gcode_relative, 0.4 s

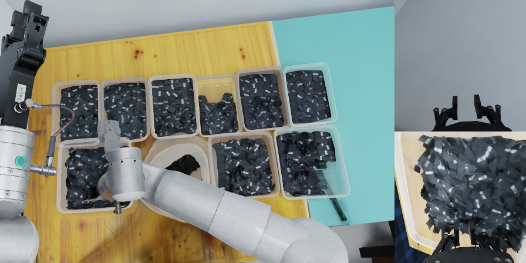R 411 160 56, 4 40 -92, 1 -92 -40, 15. L 536 116 588, 98 -19 3, -15 -68 72, 26. Camera 241 -43 1020, 29 -4 -96, -15 -99 0

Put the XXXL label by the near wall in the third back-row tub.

T1 G91 G1 X-1.6 Y-11.3 Z2.6 A-9.9 B-6.2 C-1.1 S28.7
T2 G91 G1 X0.0 Y0.0 Z0.0 A0.0 B0.0 C0.0 S26.6
